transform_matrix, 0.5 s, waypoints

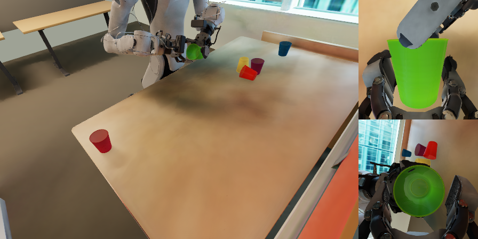R 352 -149 238, 56 78 -28, 19 -45 -87, 90. L 340 -126 214, 26 -83 -49, -96 -25 -9, 71. Camera 985 -779 616, -59 46 -67, 67 74 -8
right matrix: 0.807 0.191 0.558 0.352 -0.435 -0.446 0.782 -0.149 0.398 -0.874 -0.277 0.238; gripper: 0.090
left matrix: 0.052 -0.965 0.259 0.340 -0.496 -0.250 -0.832 -0.126 0.867 -0.085 -0.491 0.214; gripper: 0.071

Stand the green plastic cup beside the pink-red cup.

right matrix: 0.808 0.193 0.557 0.350 -0.435 -0.441 0.785 -0.144 0.397 -0.876 -0.272 0.236; gripper: 0.074
left matrix: 0.052 -0.965 0.259 0.341 -0.496 -0.250 -0.832 -0.125 0.867 -0.085 -0.491 0.214; gripper: 0.061
